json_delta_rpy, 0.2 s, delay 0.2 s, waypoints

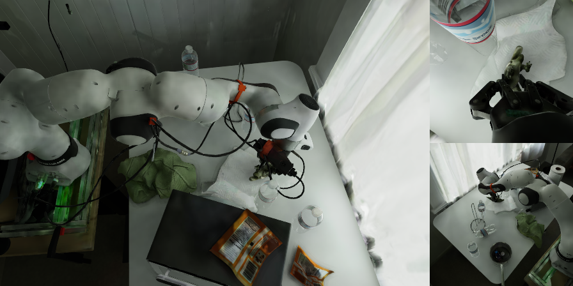R 712 -70 26, -23 -21 -95, -65 76 -1, 42. Camera 486 -444 1005, 4 45 -89, 100 -7 1

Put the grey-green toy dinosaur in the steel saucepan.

{"arm": {"position": {"x": -3.8, "y": 2.3, "z": 66.0}, "rotation": {"roll": 0.5, "pitch": 0.5, "yaw": -0.1}, "grip": 0.03}}
